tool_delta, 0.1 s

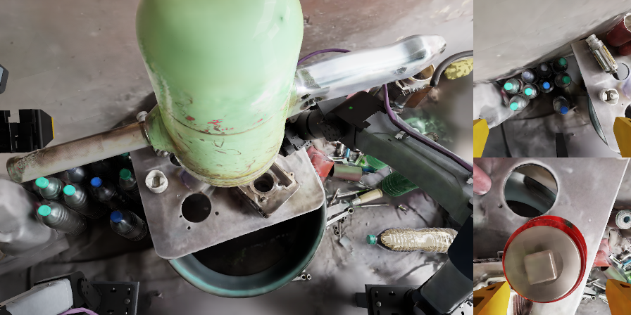R 118 704 334, -29 90 33, 77 1 64, 70. L -370 517 250, 1 88 47, 100 -1 0, 93. Camera 824, 0 93 36, 100 0 0

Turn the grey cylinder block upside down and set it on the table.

R470484485499486500501 L500500500
